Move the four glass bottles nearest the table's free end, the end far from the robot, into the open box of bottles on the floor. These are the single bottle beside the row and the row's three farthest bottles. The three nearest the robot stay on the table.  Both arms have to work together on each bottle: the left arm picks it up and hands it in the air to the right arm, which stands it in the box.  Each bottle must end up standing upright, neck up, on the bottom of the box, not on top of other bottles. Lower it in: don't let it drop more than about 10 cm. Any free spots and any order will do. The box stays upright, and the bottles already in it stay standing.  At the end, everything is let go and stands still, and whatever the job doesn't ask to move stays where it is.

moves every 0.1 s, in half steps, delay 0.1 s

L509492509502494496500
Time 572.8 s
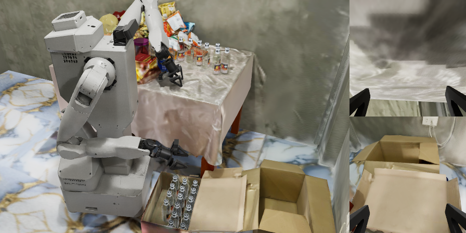C534 R516784558593536492490502400089e359774580 L510730673553585495511499599089e458639773

L520486518501488492500
L535476530503480488500
L546466537504474483500
L555462542504470481500
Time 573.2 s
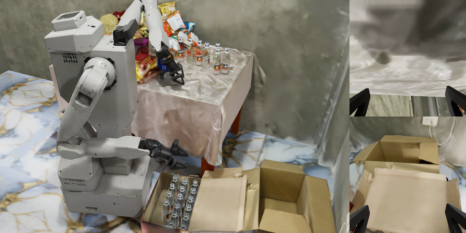C534 R516784558593536492490502400089e359774580 L514727677558582502501497600089e457639773

L553462543504470481500
L535474528503482488500
L535474528505482487500
L544466538504474483500
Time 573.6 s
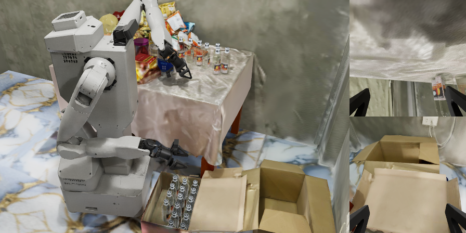C534 R516784558593536492490502400089e359774580 L523721685565575516482495598089e458636771

L533474527503482486500
L535474526504482485500
L540468538504474483500
L533476529505482489500
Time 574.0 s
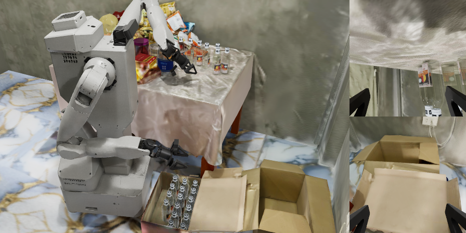C534 R516784558593536492490502400089e359774580 L529715691569567527468495595089e459634769

L537476528503482488500
L538474536504476485500
L533478527505482487500
L528480521503484490500
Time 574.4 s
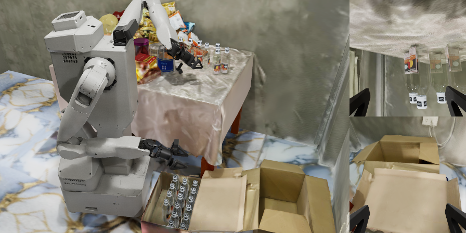C534 R516784558593536492490502400089e359774580 L538709698570559540453496588089e461630766

L527482523503484490500
L525484524503486492500
L524484520503488494500
L513490513502492496500e504478483
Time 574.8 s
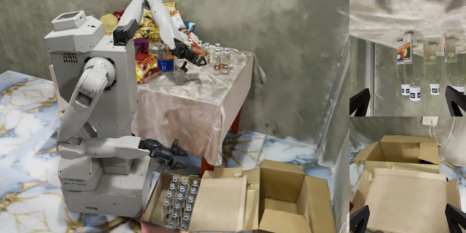C534 R516784558593536492490502400089e359774580 L541706701570555547446498584089e463627763

L511494511500492496500e504474481
L511492511502492496500
L513488511501494494500
L511490513502494496500
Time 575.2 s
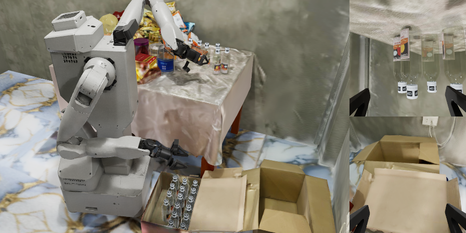C534 R516784558593536492490502400089e359774580 L543705703569553550442498581089e464624760

L509492513500492496500
L511490513500492496500e502480484
L509494509502494498500e502478482
L504494504
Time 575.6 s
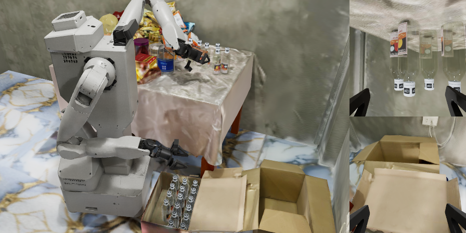C534 R516784558593536492490502400089e359774580 L545704705567551554438499579089e465622759

hold
hold
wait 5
L513512511
L526524521
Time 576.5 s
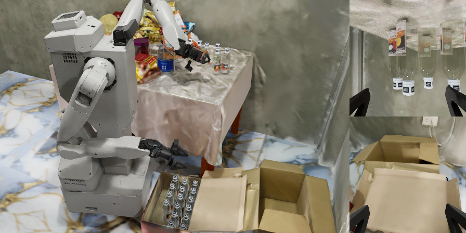C534 R516784558593536492490502400089e359774580 L546703705567550554438499578089e465621757

L542534532
L543550542498500502500
Re498500484 L540548538
Re498500482 L540544538
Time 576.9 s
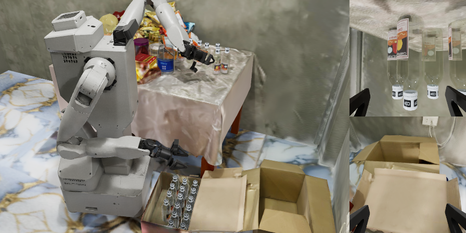C534 R516784558593536492490503401089e359774579 L555709712568549554438501578089e468625759

L544544538
L536536532
L534536535
L540532536
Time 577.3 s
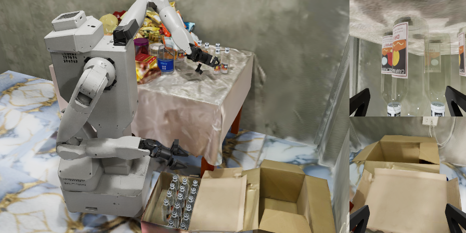C534 R516784558593536492490503401089e359774578 L563716718568550554438501578089e470630760

L538530534
L529528531
L516518514
L503510506
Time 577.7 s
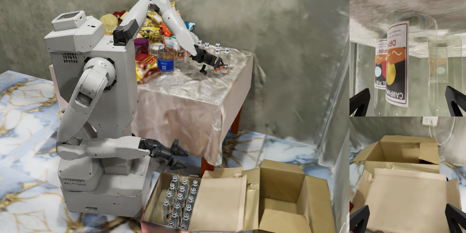C534 R516784558593536492490503401089e359774578 L570719724568549554437501578089e472632761

L498506500500502500460
L500504500500502500460
L498504500500502500460
L500504498500502500460
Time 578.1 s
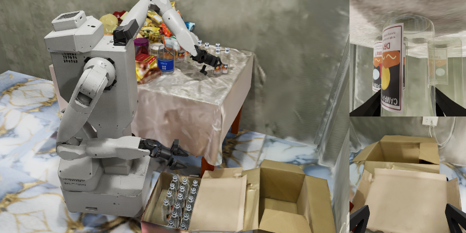C534 R516784558593536492490503401089e359774578 L570720724568549554437501578053e472633761

L500504498500502500460
L500504498500502500460
L500504498500502500460
R502486502498494500469 L500482496
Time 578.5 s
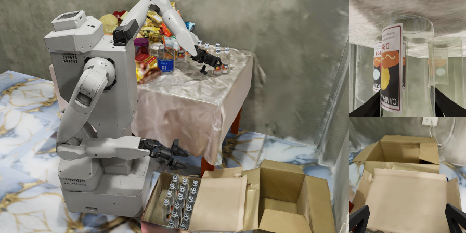C534 R516784558593536492490503401089e359774577 L570720724568549554437501578053e471632761

R507470505498488500469 L499460494
R511446507496480502483 L479434474
R517428508494474501500 L467406455
R518422502492474499500e531506410 L479416434504512496490
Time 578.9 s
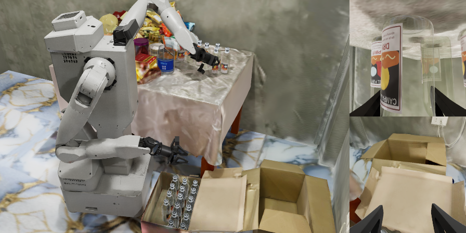C534 R517778561592538501501502400057e360774571 L564716723565553555436498577053e469630761

R516430502492478499500 L491438418506524495490
R513438507492478501500 L492462422510526497490
R515434506494476501500 L490480425510528499490
R515428506494474501500 L496482422512532499490
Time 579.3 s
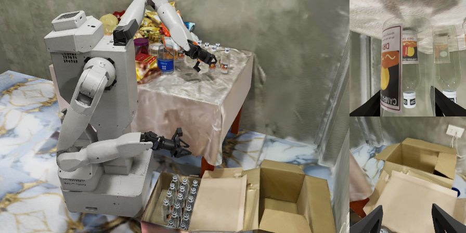C534 R520766563591539515517498402057e366775555 L560709709571552548447494584053e468624758

R514436501492480499500 L503480429510528497490
R515436504492480499500 L501484430510528499490
R513436509494476501500e555482408 L498488426510530499490
R515440506494480501500e553478410 L499488430510528499490
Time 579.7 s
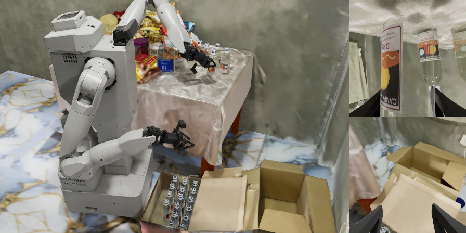C534 R522754564587541528533495406057e375774541 L558709696577551537464488592053e471621754

R514436501492478499500 L499486430510528499490
R515430504492476501500 L498488426510530499490
R514438503494480501500 L499488432510526497490
R514436503494480499500e561458413 L499488430510526497490
